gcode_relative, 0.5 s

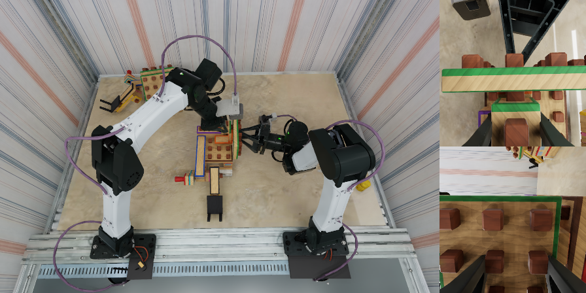R 336 -81 129, 26 97 -1, 3 -1 -100, 45. L 340 -22 182, 1 -50 -87, -100 2 -3, 31. Camera -113 -6 845, 49 0 -87, -2 -100 -1

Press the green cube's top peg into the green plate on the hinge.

T1 G91 G1 X-12.7 Y9.7 Z0.0 A-0.6 B-1.6 C5.1 S0.0
T2 G91 G1 X-4.4 Y-36.8 Z15.1 A-6.5 B-2.1 C-3.7 S0.0
